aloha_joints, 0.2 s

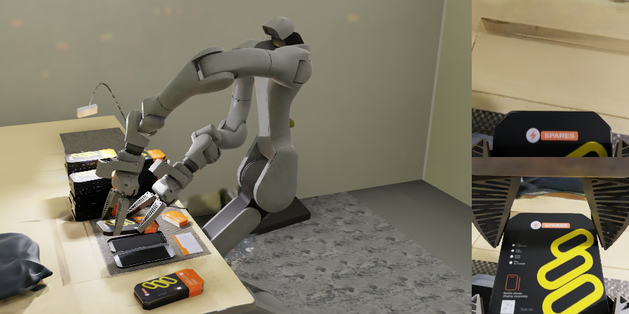R joints -81 -7 -48 -115 40 -47 -57, 264 103 88, 79 18 -59, 22 -97 0, 98. L joints -20 27 133 -98 -164 -2 52, 339 119 98, 36 9 -93, 21 -98 -1, 98. Base. Camera 507 1706 887, -32 -88 -34, -94 34 0
[-0.357, 0.466, 2.315, -1.717, -2.863, -0.034, 0.899, 0.82, -1.407, -0.128, -0.840, -2.001, 0.702, -0.813, -0.992, 0.82, 0.000, 0.000, 0.000]

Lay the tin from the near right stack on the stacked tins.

[-0.356, 0.466, 2.315, -1.717, -2.862, -0.033, 0.899, 0.73, -1.407, -0.128, -0.840, -2.002, 0.701, -0.813, -0.992, 0.98, 0.000, 0.000, 0.001]
